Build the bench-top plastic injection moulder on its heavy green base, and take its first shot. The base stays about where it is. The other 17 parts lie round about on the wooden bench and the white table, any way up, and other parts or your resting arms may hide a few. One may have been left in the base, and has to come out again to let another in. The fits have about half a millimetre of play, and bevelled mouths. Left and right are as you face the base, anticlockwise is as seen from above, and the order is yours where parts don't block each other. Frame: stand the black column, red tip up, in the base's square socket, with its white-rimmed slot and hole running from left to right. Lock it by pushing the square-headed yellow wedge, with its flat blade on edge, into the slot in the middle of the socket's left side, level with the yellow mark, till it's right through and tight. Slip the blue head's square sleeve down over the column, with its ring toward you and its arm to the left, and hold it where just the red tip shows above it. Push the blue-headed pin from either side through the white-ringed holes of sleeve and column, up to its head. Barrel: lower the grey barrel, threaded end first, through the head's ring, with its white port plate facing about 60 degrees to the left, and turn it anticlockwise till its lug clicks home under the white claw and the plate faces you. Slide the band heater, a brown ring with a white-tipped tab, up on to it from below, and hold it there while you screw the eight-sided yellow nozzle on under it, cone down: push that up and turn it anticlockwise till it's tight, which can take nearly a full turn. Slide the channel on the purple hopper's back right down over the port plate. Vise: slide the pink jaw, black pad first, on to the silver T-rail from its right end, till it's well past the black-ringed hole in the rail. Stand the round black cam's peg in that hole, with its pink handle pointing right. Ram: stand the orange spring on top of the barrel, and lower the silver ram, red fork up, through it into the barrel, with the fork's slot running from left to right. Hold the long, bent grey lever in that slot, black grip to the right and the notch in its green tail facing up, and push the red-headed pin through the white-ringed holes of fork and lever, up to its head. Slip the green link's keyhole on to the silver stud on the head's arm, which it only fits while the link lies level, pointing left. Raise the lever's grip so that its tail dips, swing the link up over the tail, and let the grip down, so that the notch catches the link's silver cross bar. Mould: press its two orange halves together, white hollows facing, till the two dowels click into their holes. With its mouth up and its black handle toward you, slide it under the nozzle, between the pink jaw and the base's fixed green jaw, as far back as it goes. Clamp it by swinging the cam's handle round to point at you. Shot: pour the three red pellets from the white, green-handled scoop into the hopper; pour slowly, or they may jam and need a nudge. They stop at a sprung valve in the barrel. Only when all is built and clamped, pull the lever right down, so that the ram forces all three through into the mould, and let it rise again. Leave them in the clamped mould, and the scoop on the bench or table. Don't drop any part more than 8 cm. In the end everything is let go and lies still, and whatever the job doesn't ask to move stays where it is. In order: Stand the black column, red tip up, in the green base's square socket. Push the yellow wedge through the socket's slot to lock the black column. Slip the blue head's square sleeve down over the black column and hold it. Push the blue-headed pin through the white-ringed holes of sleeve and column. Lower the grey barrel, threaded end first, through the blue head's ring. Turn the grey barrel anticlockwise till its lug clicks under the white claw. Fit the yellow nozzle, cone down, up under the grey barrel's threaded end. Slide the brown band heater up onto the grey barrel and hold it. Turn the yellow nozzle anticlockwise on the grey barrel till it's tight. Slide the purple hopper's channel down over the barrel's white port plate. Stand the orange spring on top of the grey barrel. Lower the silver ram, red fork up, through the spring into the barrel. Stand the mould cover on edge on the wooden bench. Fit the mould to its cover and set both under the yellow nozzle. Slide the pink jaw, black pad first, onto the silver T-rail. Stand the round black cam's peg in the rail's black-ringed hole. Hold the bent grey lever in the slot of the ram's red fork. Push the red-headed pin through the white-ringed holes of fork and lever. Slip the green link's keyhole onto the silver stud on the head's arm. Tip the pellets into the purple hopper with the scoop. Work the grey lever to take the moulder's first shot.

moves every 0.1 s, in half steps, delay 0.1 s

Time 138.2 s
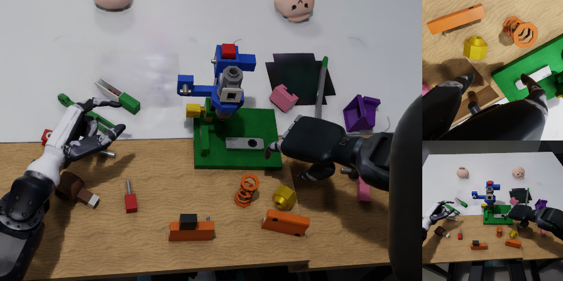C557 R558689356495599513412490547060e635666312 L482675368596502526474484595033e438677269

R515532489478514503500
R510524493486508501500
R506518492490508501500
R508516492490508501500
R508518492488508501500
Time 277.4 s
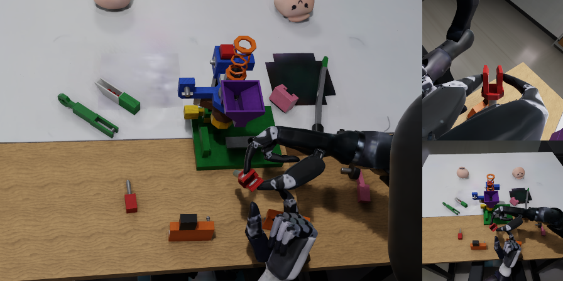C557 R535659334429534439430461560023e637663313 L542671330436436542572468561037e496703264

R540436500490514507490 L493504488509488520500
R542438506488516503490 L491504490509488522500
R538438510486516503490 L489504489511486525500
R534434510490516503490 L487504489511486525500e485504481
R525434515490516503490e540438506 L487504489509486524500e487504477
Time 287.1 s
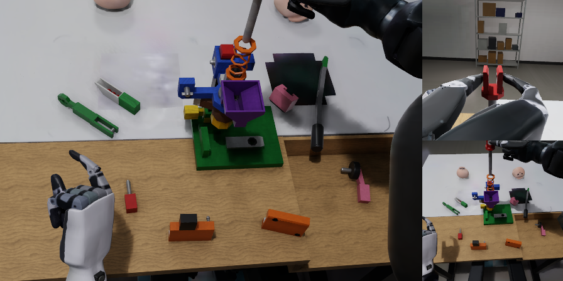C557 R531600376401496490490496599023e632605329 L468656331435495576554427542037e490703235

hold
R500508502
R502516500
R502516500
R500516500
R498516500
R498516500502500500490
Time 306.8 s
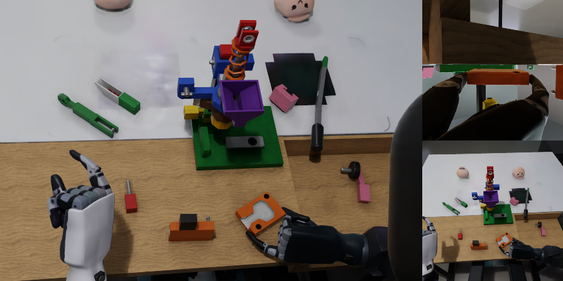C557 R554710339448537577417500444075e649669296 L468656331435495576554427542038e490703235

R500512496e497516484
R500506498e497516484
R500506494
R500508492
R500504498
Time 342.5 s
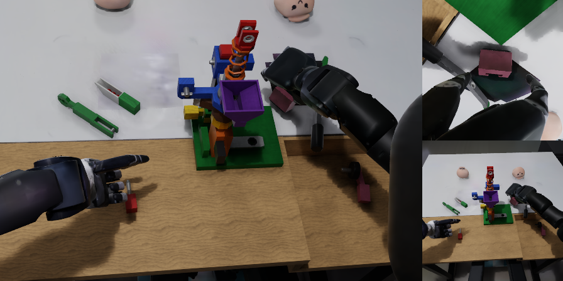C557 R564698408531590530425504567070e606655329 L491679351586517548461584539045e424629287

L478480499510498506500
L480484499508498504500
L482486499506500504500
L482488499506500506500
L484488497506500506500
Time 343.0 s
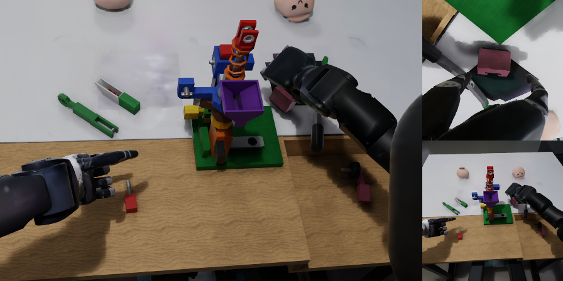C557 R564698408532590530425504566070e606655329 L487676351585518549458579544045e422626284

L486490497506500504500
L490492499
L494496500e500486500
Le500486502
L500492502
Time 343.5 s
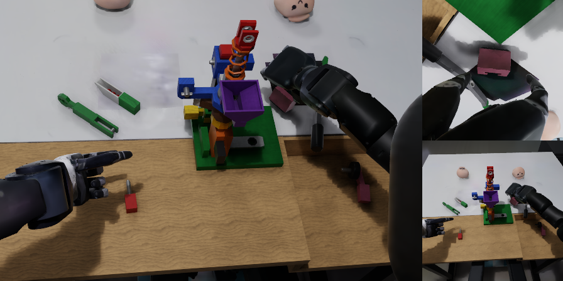C557 R564698408532590530425504566070e606655329 L485675350585520549455577546045e421624282

L502490504
L502494502
hold
hold
hold
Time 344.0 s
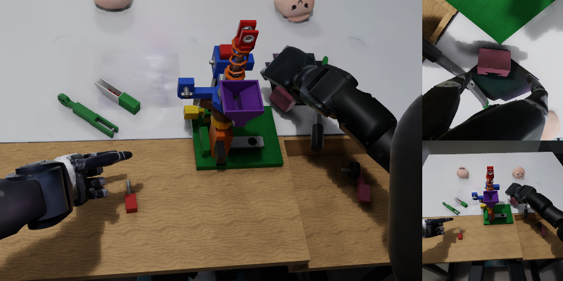C557 R564698408532590530425504566070e606655329 L485675350585520550455576546045e421623282

hold
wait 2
R506514502
R508526504
R510532504
R506526502
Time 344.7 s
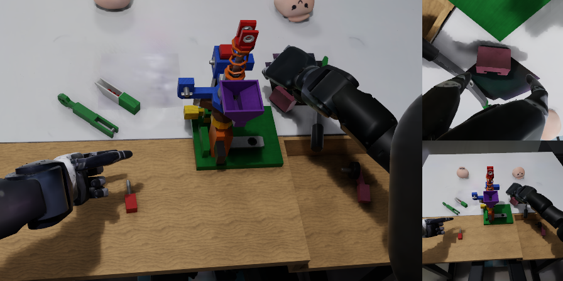C557 R565699410532589532425503566070e606655329 L485674350585520550455576546045e421623282

R504524500
R502520500
R502520500
R502520500
R502520500
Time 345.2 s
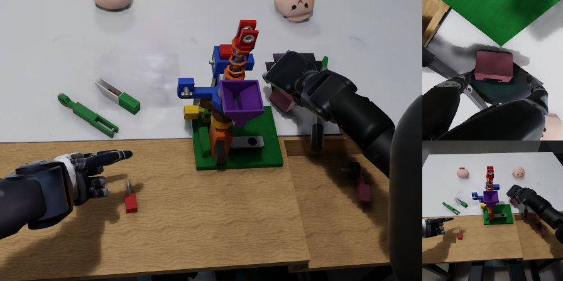C557 R567704411532589531425503566070e605656328 L485674350585519550455576547045e421623282

R502518500
R500512498
R500506498
hold
hold
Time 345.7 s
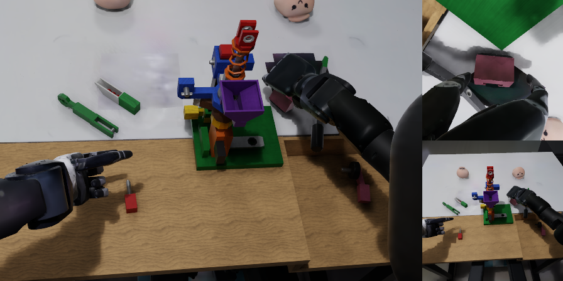C557 R567706411532590531425504566070e604657328 L485674350585519550455576547045e421623282

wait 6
R500500500500502500460
R500500500500502500460
R500500500500500498460
R498500500500500500460
R500500500500500500460
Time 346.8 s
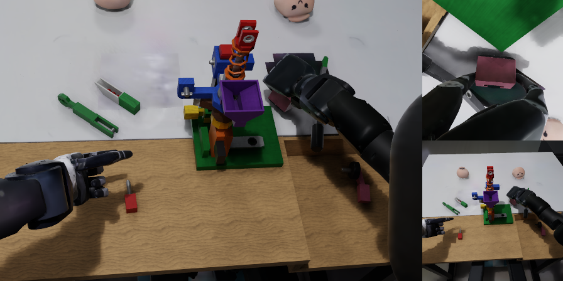C557 R567706411532589531425504566049e604657328 L485674350585519550455576547045e421623282

R500500500500500500460
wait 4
R500472498500502502490
R500444496498504504490
R499444490493508518490
R502452490491516530490
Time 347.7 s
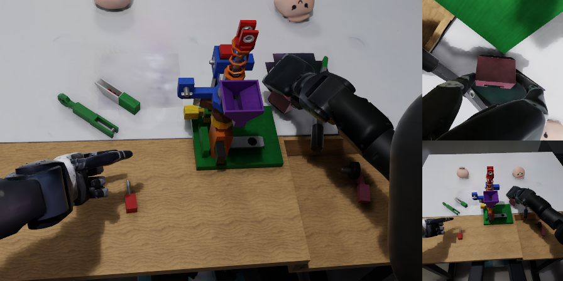C557 R566703409530591528426504567049e605657328 L485674350585519550455576547045e421623282

R507470482488518533490
R507482478486518533490
R507494474484518533490
R507494472484518533490
R503496470484518533490
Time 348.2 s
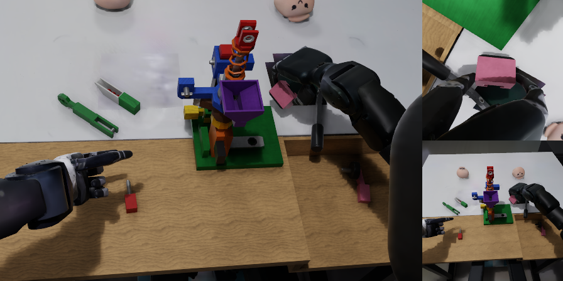C557 R565696405509598516436493576049e610658327 L485674350585519550455576547045e421623282

R503500470484518533490
R502504468484516533490
R500506466484516535490
R500510464482516535490
R500514464482516533490
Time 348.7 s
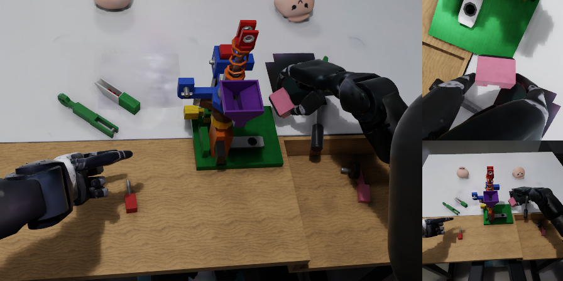C557 R564694398478597503452486587049e614665321 L485674350585519550455576547045e421623282

R498516464482516533490
R496516462484514535490
R494518460484514535490
R494520460482516535490e482556451
R492522460482514535490e472556451
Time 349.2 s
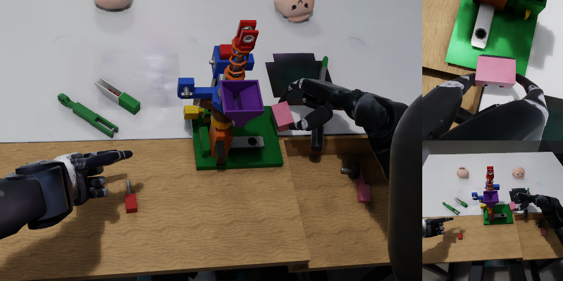C557 R564695390450587496469487594049e615674313 L485674350585519550455576547045e421623282

R486524459484512531490
R486522465487508523490
R491518478491504516490
R495516488496504510490e471520481
R494512492498504508490e467518482
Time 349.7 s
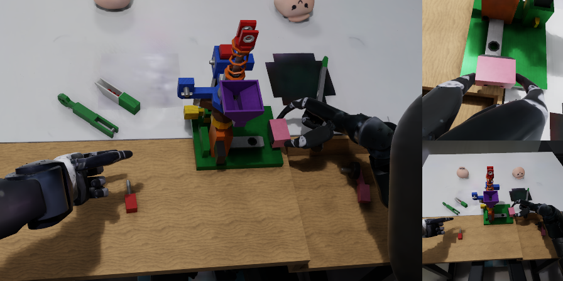C557 R563700384434575493480492598049e611683305 L485674350585519550455576547045e421623282

R487516489498500508490
R487516487496500508490
R494514494498502506490
R498508496e480508491
Re482506495
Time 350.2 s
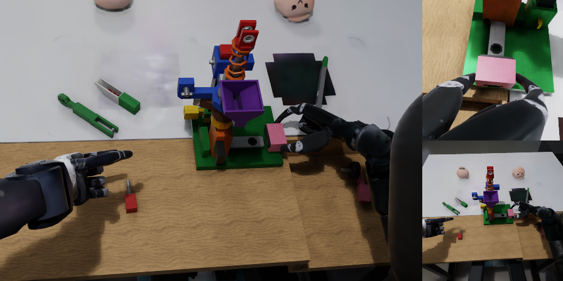C557 R561702383431572493482492598049e607686302 L485674350585519550455576547045e421623282

R496498498
R496498498
hold
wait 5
R502504500
R504510500
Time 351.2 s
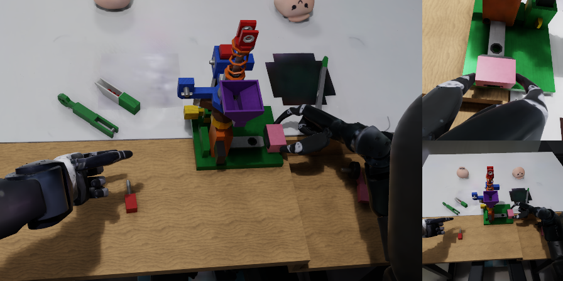C557 R561703382430571493482492598049e605687302 L485674350585519550455576547045e421623282

R504510500
R502506500e482506495
R494502500500502502490e474506495
R480500497
R474500495
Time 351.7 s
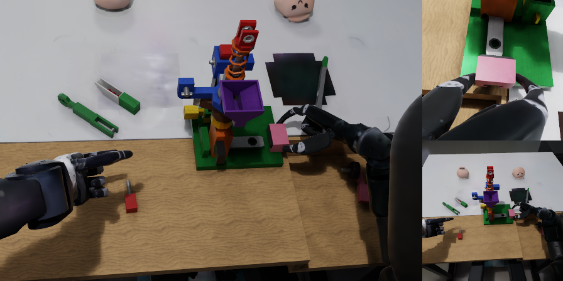C557 R563703383430571495484491598049e603687301 L485674350585519550455576547045e421623282

R482502499
R482502499
R480500499e470502497
R484500497e472502497
R486500497
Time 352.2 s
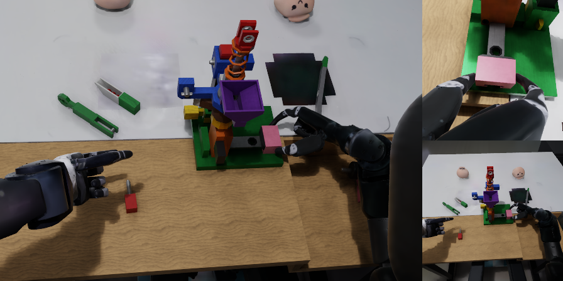C557 R559704382430571494483491598049e599688300 L485674350585519550455576547045e421623282

R490498498
R496498500
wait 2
R484500499500500500490
R470500497
R462498496
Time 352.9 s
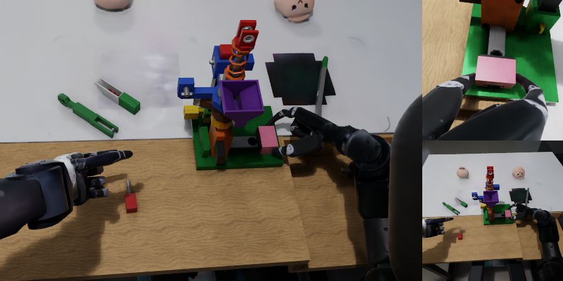C557 R557704382430571494483491598049e597688300 L485674350585519550455576547046e421623282

R458500496
R460500496
R458500494e460500494
R458500494e460500494
R458498494
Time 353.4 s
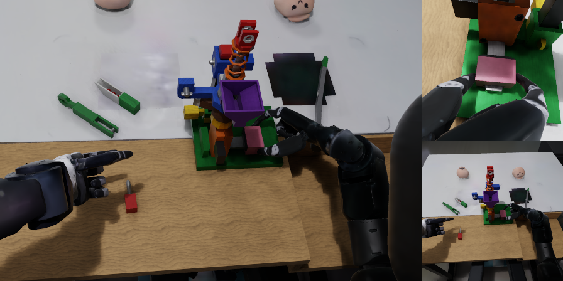C557 R549704381430571494483492598049e591688299 L485674350585519550455576547046e421623282

R468498496
R482498497
R484498497
R482500499
R480500499
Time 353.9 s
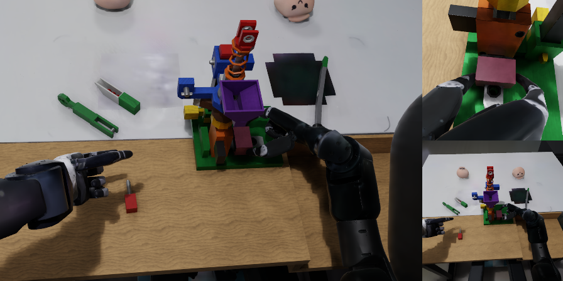C557 R544704380430571494483491598049e587688299 L485674350585519550455576547046e421623282

R480498497
R482498497
R488498499
R494500500
R496498500e488500497
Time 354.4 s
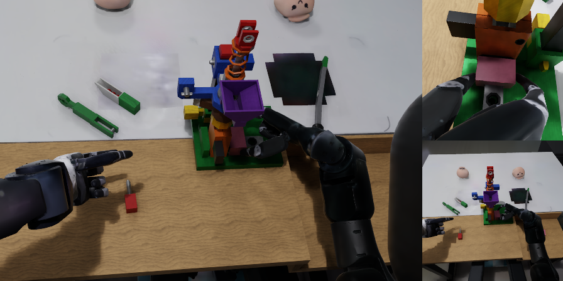C557 R541704380430571494483491598049e585687299 L485674350585519550455576547046e421623282

Re488500497
R494498500
hold
hold
hold
R500500500500502500530
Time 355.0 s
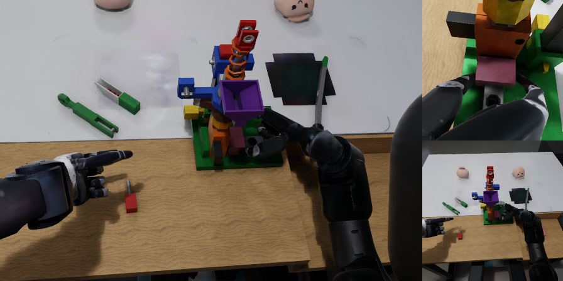C557 R541704380429570494483491598049e583687298 L485674350585519550455576547046e421623282

R500500500500500500530
R500500500500500500522
R502502500500500498506
R504500500
hold
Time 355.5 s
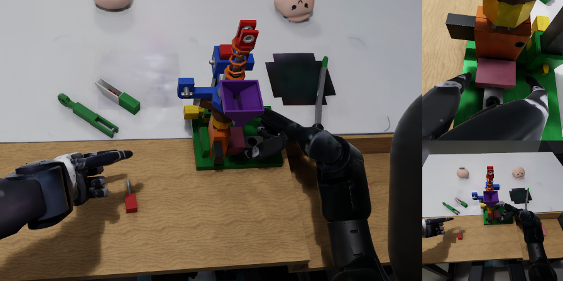C557 R540704380430571494483491598068e583687298 L485674350585519550455576547046e421623282

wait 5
R516484501
R536466504
R554454505506500498500
R566454503510498495500
R568474493517492485500
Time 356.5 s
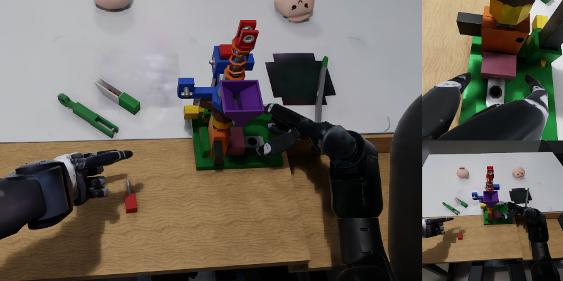C557 R546699379431572493481491598069e587687299 L485674350585519550455576547046e421623282

R571494486525488477500
R569512479527486473500
R569520477525486473500
R565522477525486473500e582516468
R563520479525488475500e586512468
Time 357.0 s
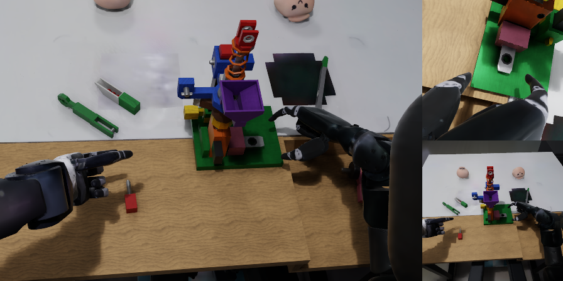C557 R560697376446584502466476591069e599690296 L485674350585519550455576547046e421623282

R569524481525488473500
R569526481525488473500
R561528481525486471500
R559528481525486471500
R557528481523486473500e594486469
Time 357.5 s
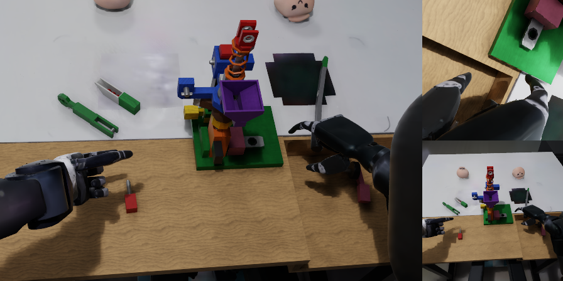C557 R571701373462591516450465579069e614692290 L485674350585519550455576547046e421623282

R557528481523486473500e602478471
R569528485524486469500
R573526488526486469500
R557528481523484471500e581468474
R553530479521482473500e585460476
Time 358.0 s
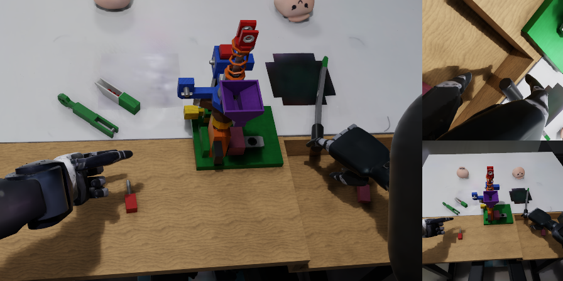C557 R582706369481592536430462560069e633688283 L485674350585519550455576547046e421623282

R565526483523484471500
R569520487525484471500
R555528479521482471500e565456481
R551530477519482473500e567450485
R561522485523482471500
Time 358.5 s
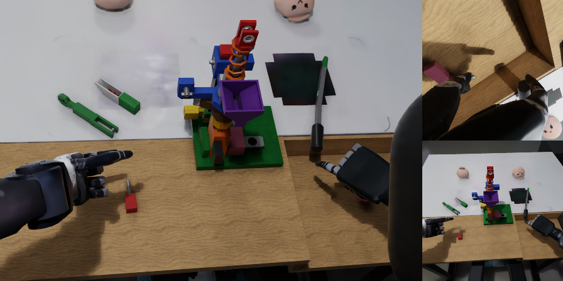C557 R591712364492585552413468538069e647680279 L485674350585519550455576547046e421623282

R567518489525484471500
R557524483521482473500
R551528479519480475500e546452494
R535518486511490485500e538456506
R542508496513492483500
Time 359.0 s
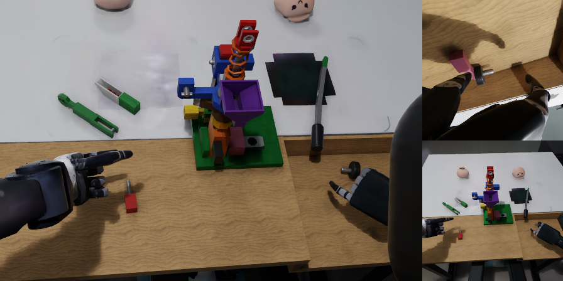C557 R601718360499574567403482519069e657673276 L485674350585519550455576547046e421623282

R538498504519488483500
R528510491513486485500
R520510493506494492500
R516506495506496494500
R514508493506494492500e510486501
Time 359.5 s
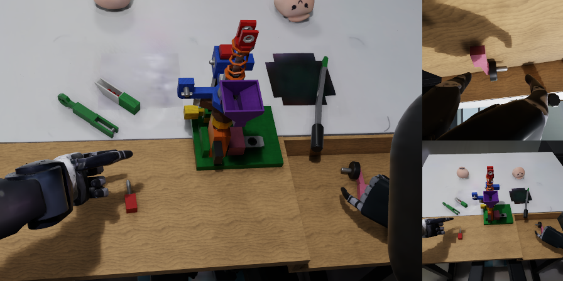C557 R608718360502567575401491510069e661668276 L485674350585519550455576547046e421623282

R514510491506492492500e510486502
R518506495506492490500
R518502499508494492500
R514504497508492492500
R508504496504496496500
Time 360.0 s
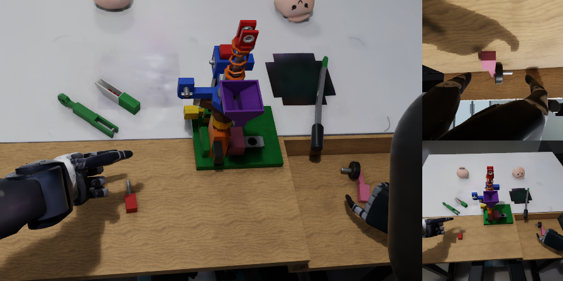C557 R611721358502561579400498504069e662666275 L485674350585519550455576547046e421623282

R504502498
hold
hold
hold
R502512508500500500476
R501522516500498500476
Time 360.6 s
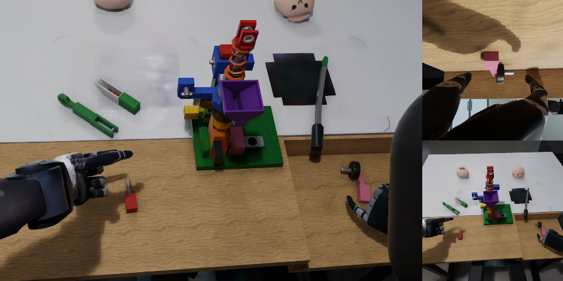C557 R612721358502560580400499503069e662666275 L485674350585519550455576547046e421623282

R501528518500498500489
R493518518
R491514516
R491512512
R493512512
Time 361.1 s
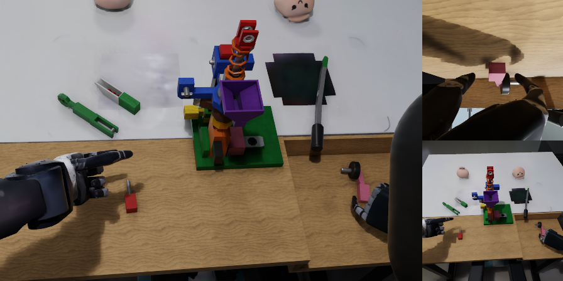C557 R614727361502561579400500502050e659669278 L485674350585519550455576547046e421623282

R493512512
R493512512
R494510510
R494506506
R494502502
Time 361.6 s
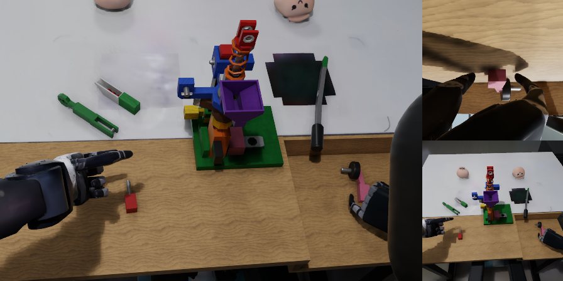C557 R614729364502561579400500503050e657671280 L485674350585519550455576547046e421623282

R494500500
hold
hold
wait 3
R500498502500500500460
R500500500500500500460
